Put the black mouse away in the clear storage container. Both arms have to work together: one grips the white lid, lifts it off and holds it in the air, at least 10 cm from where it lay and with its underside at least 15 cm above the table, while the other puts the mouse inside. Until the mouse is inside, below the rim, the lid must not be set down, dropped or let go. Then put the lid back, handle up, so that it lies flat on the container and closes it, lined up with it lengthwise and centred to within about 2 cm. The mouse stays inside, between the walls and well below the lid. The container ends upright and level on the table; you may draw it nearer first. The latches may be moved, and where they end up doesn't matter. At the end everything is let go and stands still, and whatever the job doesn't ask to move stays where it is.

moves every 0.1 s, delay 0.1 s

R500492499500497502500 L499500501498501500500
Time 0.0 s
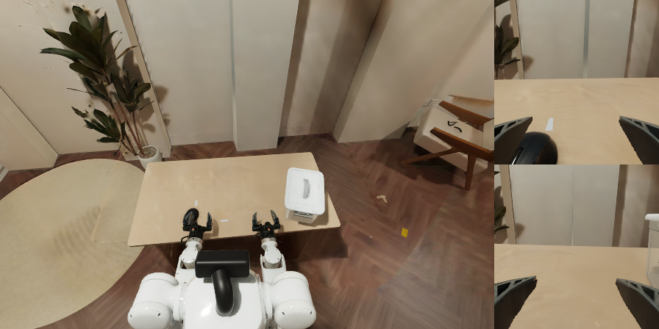C549 R525777403489507599599499511086e535758261 L438781402503512599600498498085e438758260

R500483498499495504500 L497500501496503501500
R501467497499491506500 L494498503493506501500
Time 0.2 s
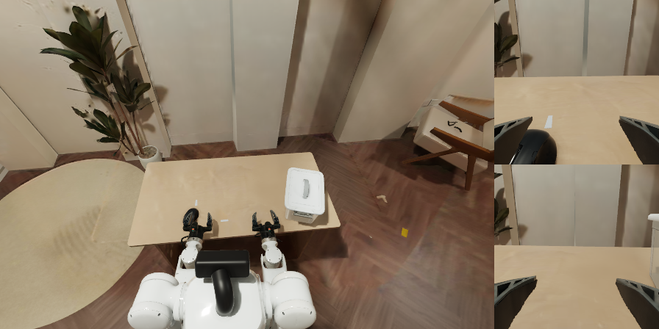C549 R524776403486507599599501514086e536758261 L439782402504515599600498496085e437758260

R500456496499487508500 L492498505491507501500
R503446495500485509500 L490495506490508502500
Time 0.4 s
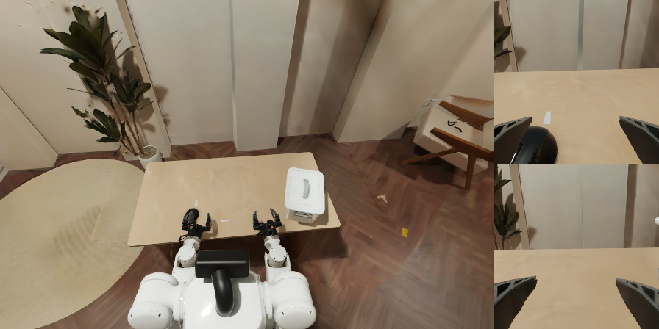C549 R523769402478508597597507521086e540757260 L438783402509521597600498492085e434758261

R503443495499484510500 L489495506488510503500
R513442499495487509500 L488494507487510503500
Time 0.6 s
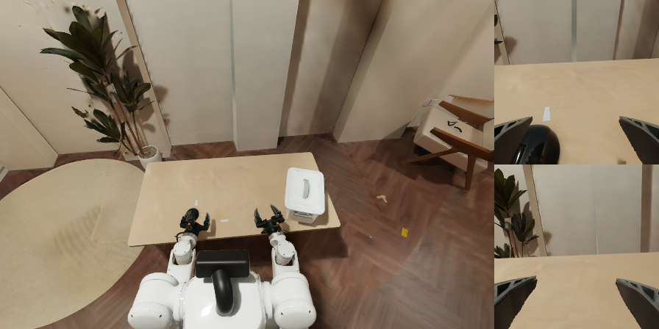C549 R523759401466507594593515532086e545757261 L436783403515530594599498485085e430759263

R522441503491490507500 L487494507488509503500
R533453510488497501494 L489495507488508503500
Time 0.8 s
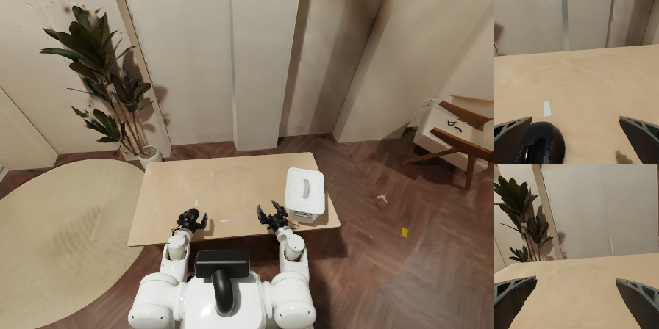C549 R526749400457511590589524540086e550757265 L434783404521540589598497478085e424759267

R541467515485504497494 L488496506487508503500
R541482516485508494492 L489495506487508503500
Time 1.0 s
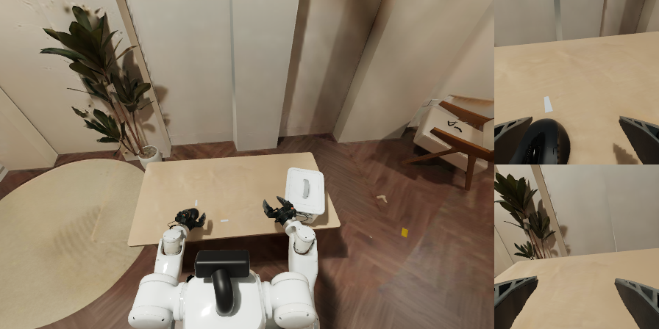C549 R533741402456521588588529537082e555757273 L433783404526549583596496472085e418758272

R539488516487509492495e528490535 L487497506486508504500
R536496516486510492493e558472523 L489498506486507505500
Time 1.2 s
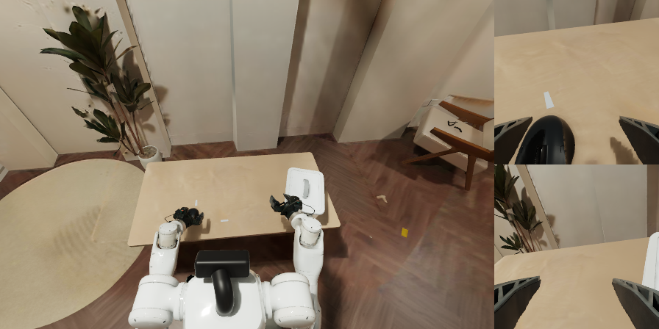C549 R541739406463532587592528528077e559756280 L430783405529558576594495467085e412757278

R535501515485510491500 L490498505486506505500
R536506514484510489494e562454522 L491498503486506506500
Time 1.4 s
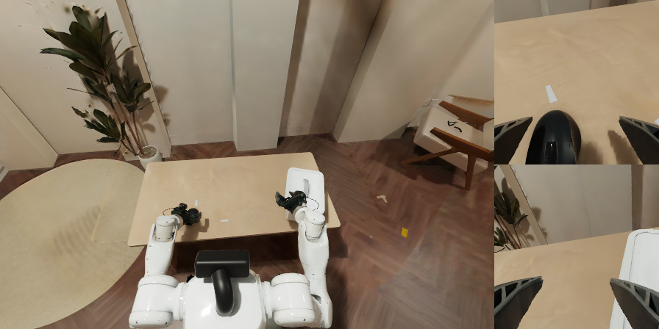C549 R548738409471542586595527519073e570750285 L428783406531566568593495463085e406755284

R536505514485510489500 L490498503485506506500
R535505514485510490494 L487501502484504509500e421423543
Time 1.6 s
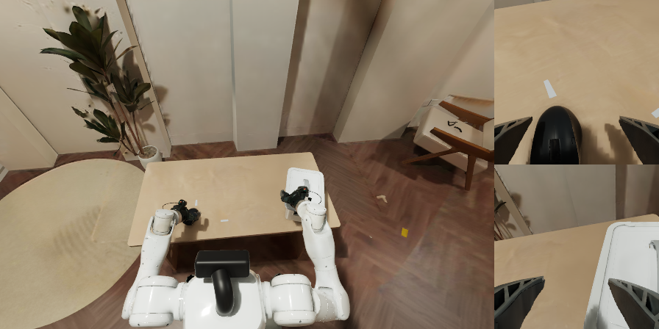C549 R556739412481554582597521509070e581741290 L428782406532573561591493460085e398749291

R534503515485510491500e529456532 L484506497481504511500e434415547
R536502515485510491494e523455533 L477508494480502514500e451413550
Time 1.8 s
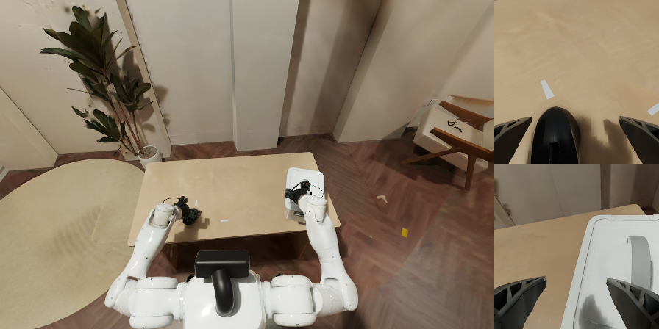C549 R562740414490563577599516500066e587734296 L429781407533578553590491457085e386738298

R537503515485510490500 L472507495481499516500e469417548
R534503514486509491494 L474504496484498515500e486432542
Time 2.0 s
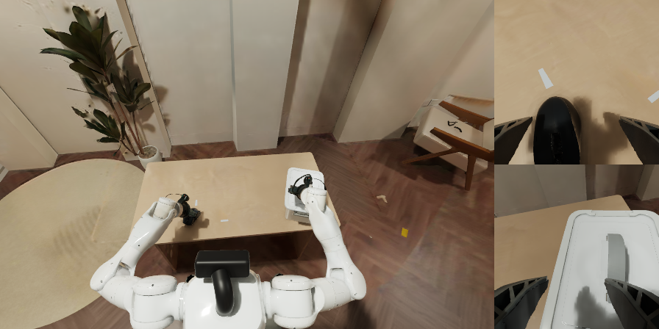C549 R570741417500572570599509491063e591725303 L427783406528586543590492456085e378725306

R530502514487509492500e505464531 L479502496486498514500e496442537
R524501510490507494500 L482500499491498511500e501459526
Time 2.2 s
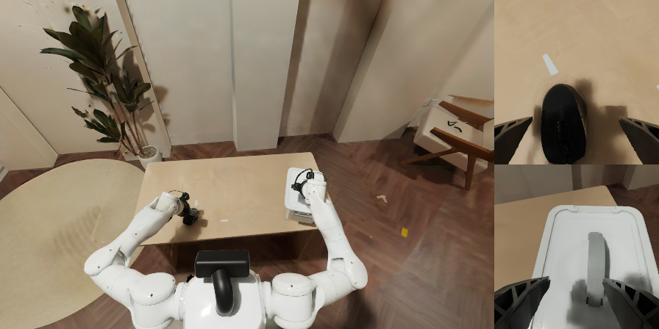C549 R576742420508578562599502484059e592719309 L424784404521592533591495458085e376713313

R518500507493505496500 L488499501495499508500
R508500503497502498500 L496500500498500504500
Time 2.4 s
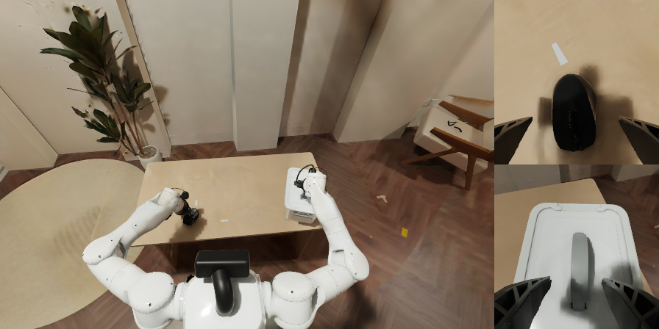C549 R581742422514581556598497480058e592714313 L421784404514595528591499459085e376706318

R503500501
hold
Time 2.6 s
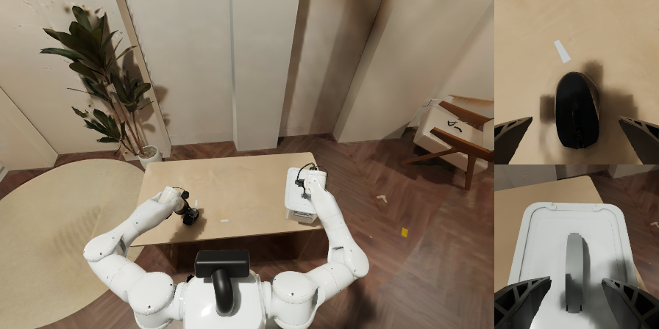C549 R582742422516582555598496479058e592713315 L420784404512595527591500459085e376705319

hold
hold
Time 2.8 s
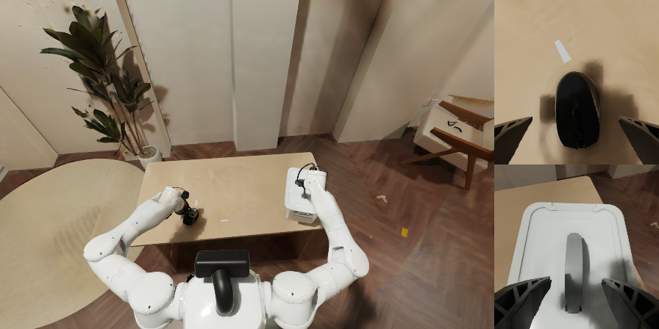C549 R582742422516582555598495479058e592713315 L420784404512595527591500459085e376705319

R502506504498500501500 L501505501498502501500
R503512509496500501500 L503511502497504501500
R506519514494501501493 L503522504496505502500
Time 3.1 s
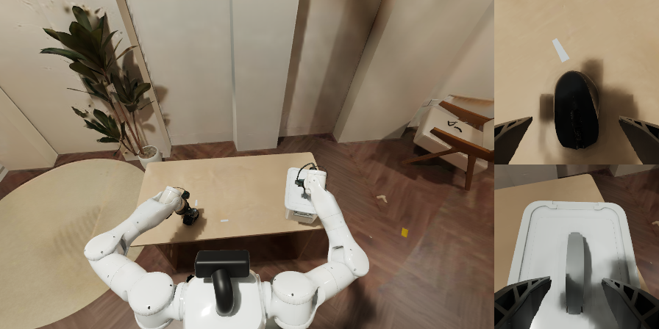C549 R582743423515583554598496479058e592711316 L421785404512596526590500457085e377704321

R506524518493500502493 L502531505496506502500
R507524516495500501495e495485515 L502533504497503501500e514498517
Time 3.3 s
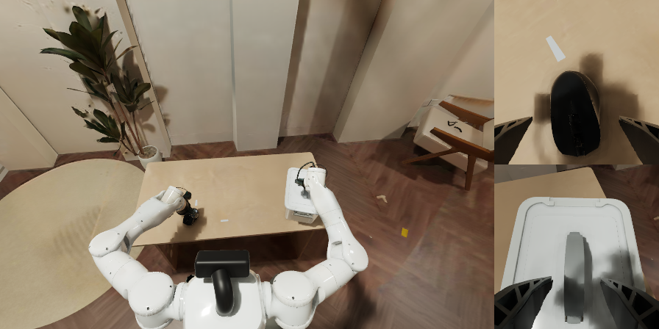C549 R582748426514585550598497479054e591709319 L422790405512597523589500453085e380705324

R508521512 L500531503e511498514
R504515507 L497521502
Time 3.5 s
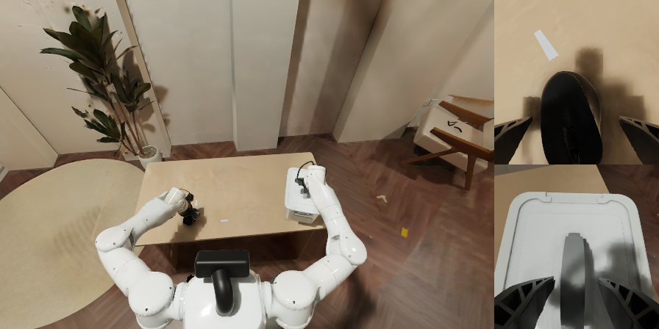C549 R584752430513587548598496479051e590706322 L423796406513597521588499452085e382705327

R501509504 L498513501
R501504502500500500460e502493501 L499506500500500501465
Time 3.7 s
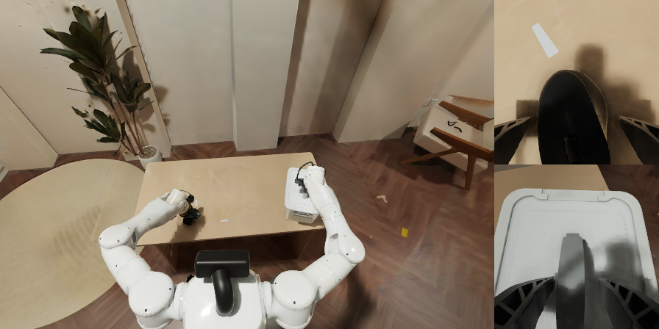C549 R585755431514587547598496479051e589706323 L422800407512597521588500452085e384705328

R500502501500500500460e502492500 L500503499500500500465e501496502
R502499500500501499472 L500501499500500500478e500496502
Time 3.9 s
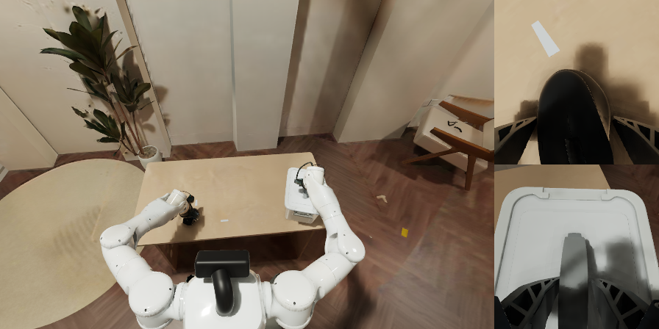C549 R584756431513587547598496480031e589706323 L422801407511597521588500453071e384705329

R501499500500501500486 L500501499500501500480
R500499501500500500486 L501501499500501500480
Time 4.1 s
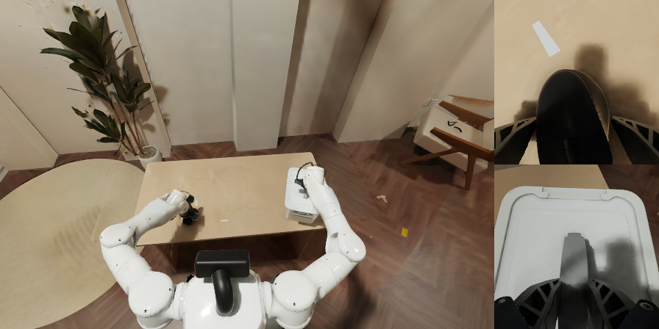C549 R585756431514587547598496479024e589705323 L422801407511597521588500452070e384704329

R500499501500500500486 L500501499500500500480
hold
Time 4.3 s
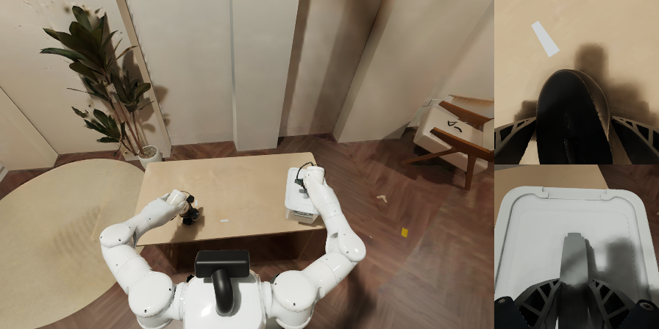C549 R585756431514587547598496479024e589705323 L422801407511597521588500452070e384704329

hold
hold
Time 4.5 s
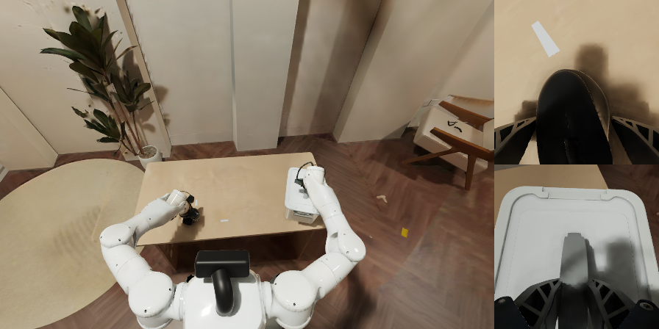C549 R585755431514587547598496479024e589705323 L422801407511597521588500452070e384704329

hold
R493499499 L501491500
R486499498 L501482500500502500490
R473499498 L502467503
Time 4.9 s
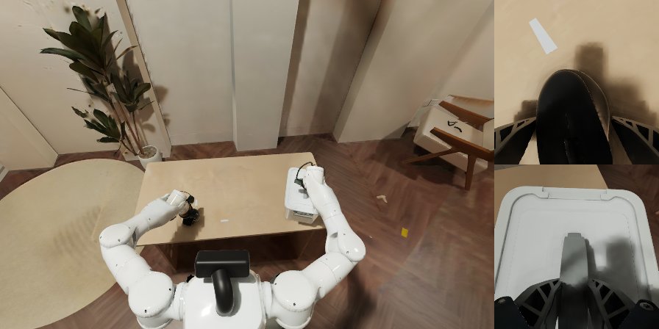C549 R584755431515587547597495478024e589705324 L422800405512597520588500452070e383704328

R465500496e499496503 L502458505501503500490
R459501496e498495504 L503454505502503500490e494472498
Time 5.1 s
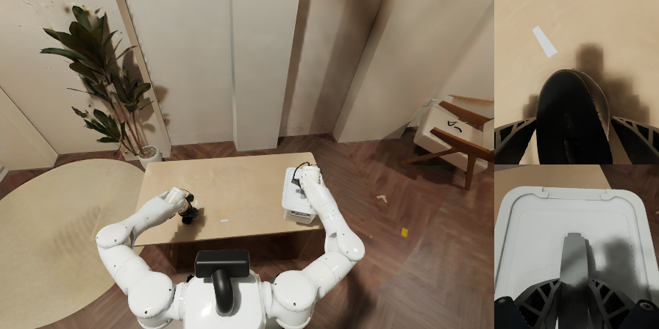C549 R578755430515587547597496478024e589705324 L423793405512597519587499450070e382701328

R460500495 L502454505502503500490e494470498
R459500495 L501454505502503501490
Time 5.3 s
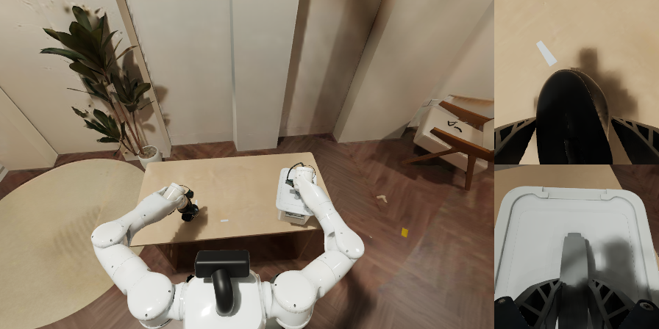C549 R571755429515587547597495478024e588704325 L424785406513597520586499448070e381696327

R457500496 L502454504502503500490
R458500496 L506455504502503500490
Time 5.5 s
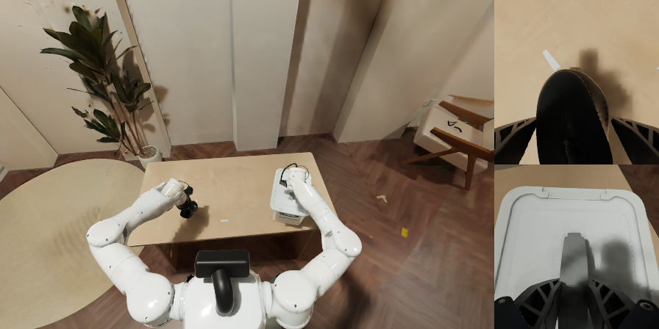C549 R563755428515587547597495478024e586705327 L424777406513597520585500447070e380691327

R458500495 L507456504502503500490
R458500495 L515459505502504501490
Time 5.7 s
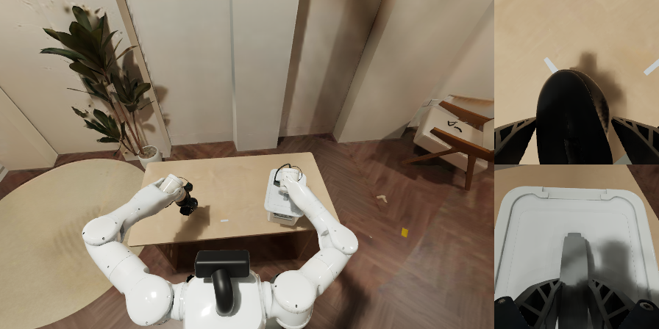C549 R555755427515587547597495478024e584705329 L426768406514597520584499445070e380684327

R458500495e489497512 L521462505502504501490e514464506
R458500495e488495513 L528468506502505501490
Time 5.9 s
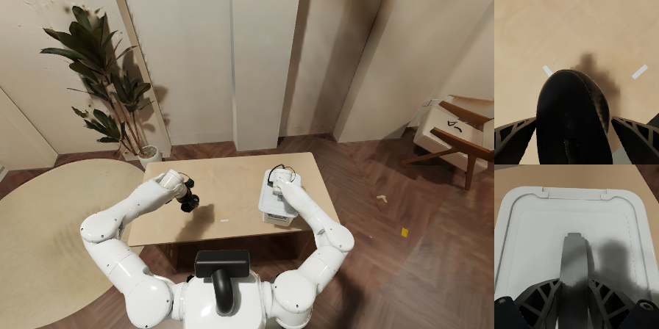C549 R547755426515587547597496478024e582706332 L429761406515597520582499443070e382678328

R459499495 L530473507502504501490
R459500495 L536481506501504500490
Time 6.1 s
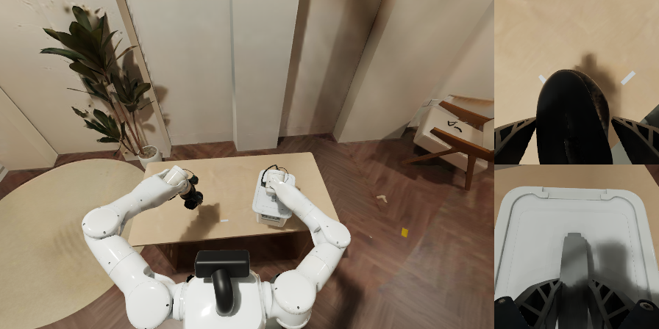C549 R539755425515587547597495478024e579705334 L435756407515597520580500440070e386673330

R458500495 L537485507502504501490
R459500495e483493515 L531491506e524482512
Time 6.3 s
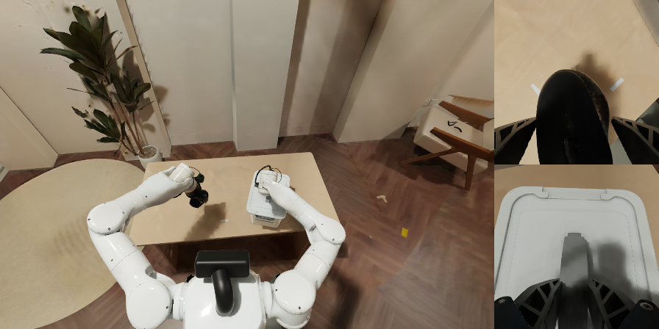C549 R531755424515587547597495478024e575705337 L443753408516597520579500438070e389670333

R458500495e482489515 L525493506501502500490e523480509
R463499496 L508495505
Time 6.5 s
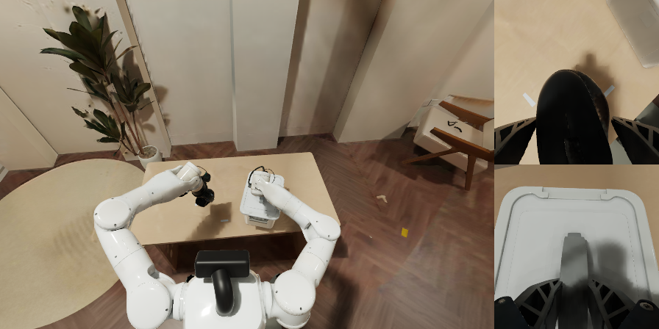C549 R523755423514587547597496478024e571704340 L450752408516597520577500437070e394667335

R466500496 L500496504
R474500497 L499497503
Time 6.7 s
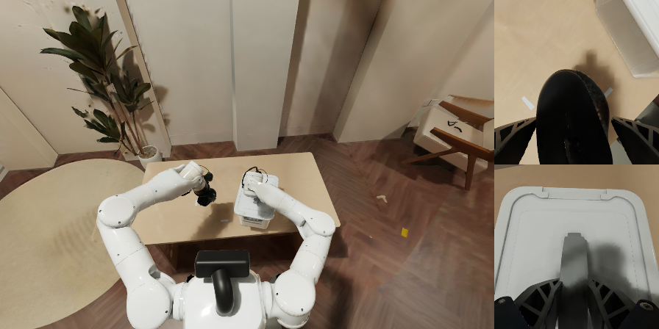C549 R515755422514587547598495479024e567703343 L451752409516597520577501436070e396665336

R480500498e491486507 L499497502e510483499
R492500499e499480504 L500497502e513479498
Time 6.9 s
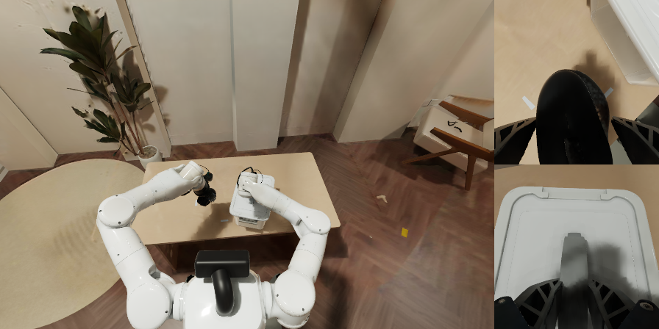C549 R510755421514587547598496479024e564702345 L451752409517597520577500436070e397664336

R500499501 L496496503
R503500501 L499498501
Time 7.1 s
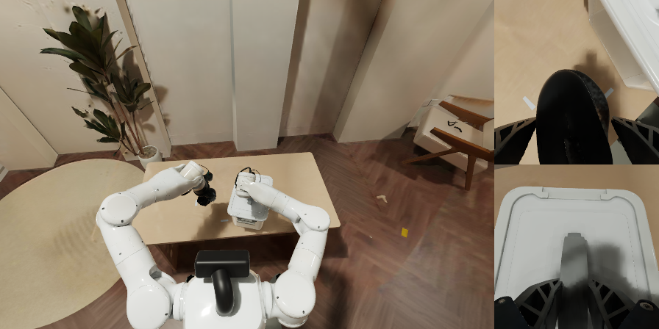C549 R509755421514587547598496479024e564699346 L451751409516597520577501436070e399661336

Le506492499
Le506491499
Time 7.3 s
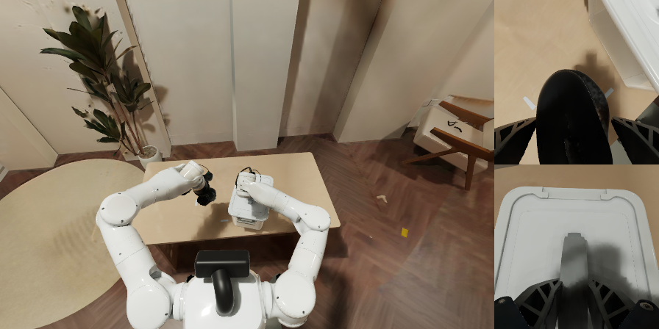C549 R509755421514587547598495479024e564698346 L451751409516597521577501436070e399661336

hold
hold
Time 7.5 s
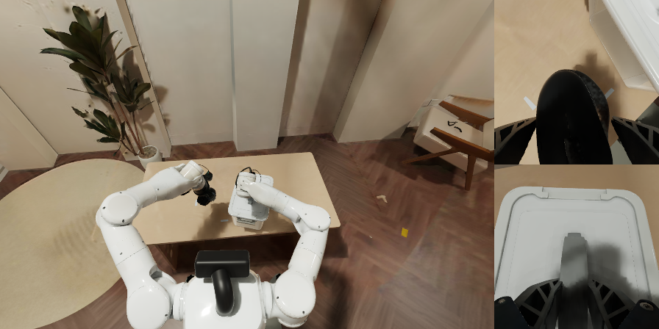C549 R509755421514587547598495479024e564698346 L451751409516597521577501436070e400660335

hold
hold
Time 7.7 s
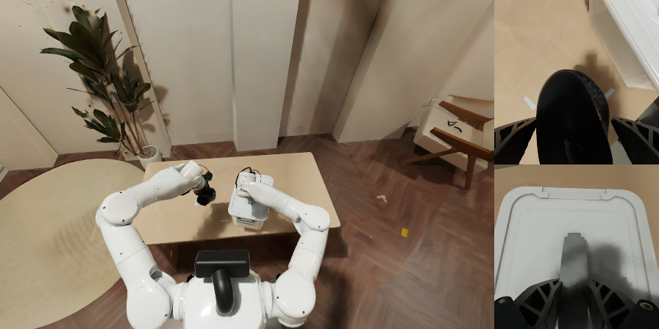C549 R509755421514587547598496479024e564698346 L451751409516597521577501436070e400659335

hold
hold
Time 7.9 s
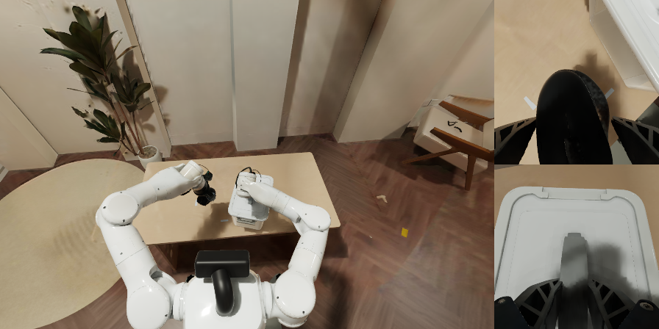C549 R509755421514587547598496479024e564698346 L451751409516597521577501436070e400659335

hold
R500494500
R500487500
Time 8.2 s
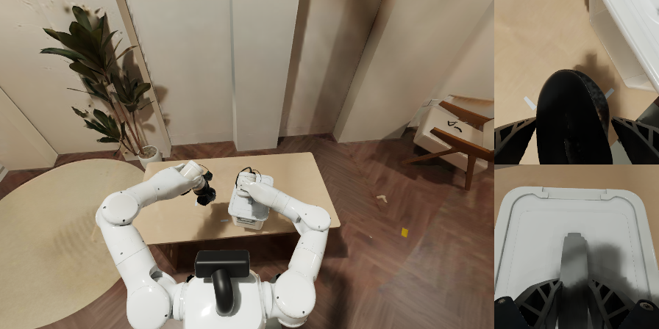C549 R509755421514587547598496479024e564698346 L451751409516597521577501436070e400659335

R504474498 L511500501501502500490
R507465497e509471497 L522500503501504500490e522489506
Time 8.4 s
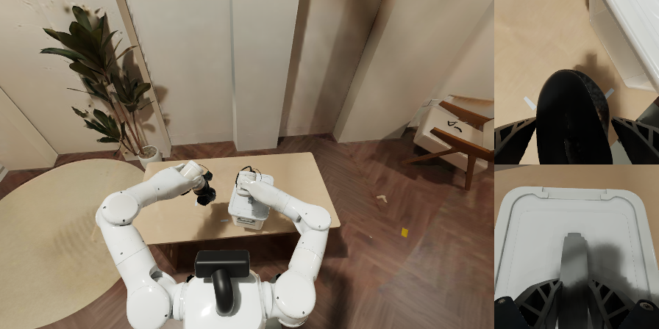C549 R510752421514587547598495479024e564696346 L451751410516596521577501436070e401659336

R526474489e528472486 L542501505501507499490e535490512
R546486481 L551500507502509500490
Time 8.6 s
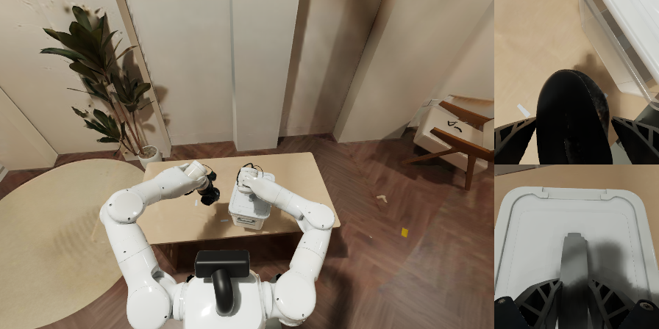C549 R512745420513587547598496479024e568692344 L458751410518596521574501433070e406657337

R556499474 L562501507503510500490
R552500474 L566501506503511499490
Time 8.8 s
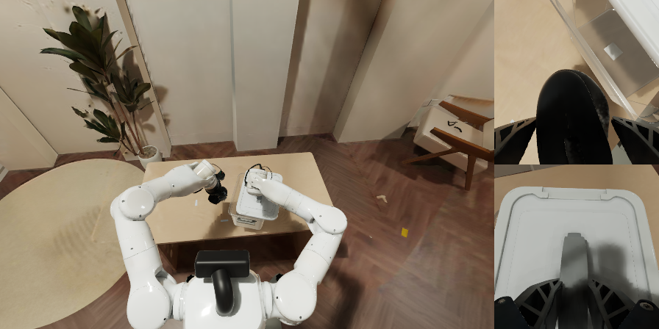C549 R523744416514587547597496478024e576689338 L468751412519596521570502428070e413657340

R552500474e541492458 L568501507503512499490
R552500474e537492454 L566501508503511499490
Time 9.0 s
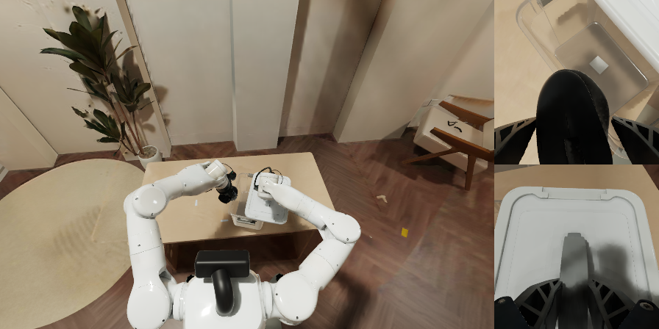C549 R534744411514587547598496478024e585689331 L482751413521595522564503423070e422658344

R550499475 L565502507502511499490
R547500477 L561502506502510499490
